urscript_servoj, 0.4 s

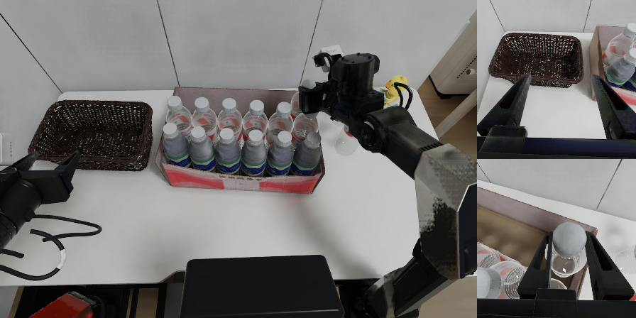R joints 17 106 -81 7 2 1, 452 -188 217, 83 26 -49, 30 -96 0, 32. L joints -22 64 -73 38 19 -10, 231 294 297, 91 -2 -42, -2 -100 1, 65. Camera -16 -10 708, 49 -1 -87, -3 -100 0
servoj([0.2998, 1.8434, -1.4121, 0.1286, 0.0306, 0.0249]) # right
rq_move(166) # right
servoj([-0.3801, 1.1227, -1.2656, 0.6665, 0.3331, -0.1788]) # left
rq_move(73) # left

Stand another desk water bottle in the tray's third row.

servoj([0.2972, 1.8368, -1.4161, 0.1484, 0.0234, 0.0281]) # right
rq_move(136) # right
rq_move(70) # left
